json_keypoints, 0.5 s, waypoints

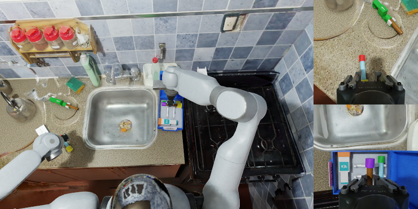R 522 -109 94, 5 1 -100, 99 -11 5, 16. L 341 462 87, 35 23 -91, 57 -82 1, 34. Camera 21 -42 1143, 43 1 -90, -3 -100 -2
{"right": {"points": [515.2, -109.8, 214.2, 504.0, -107.0, 93.4, 539.3, -111.0, 95.3]}, "left": {"points": [299.3, 434.1, 195.6, 356.5, 439.9, 87.0, 326.1, 484.1, 86.6]}}

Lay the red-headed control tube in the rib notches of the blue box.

{"right": {"points": [522.1, -109.3, 193.5, 518.2, -109.5, 73.1, 538.1, -111.7, 74.2]}, "left": {"points": [297.6, 446.2, 177.2, 353.3, 453.8, 67.8, 320.6, 496.8, 67.5]}}
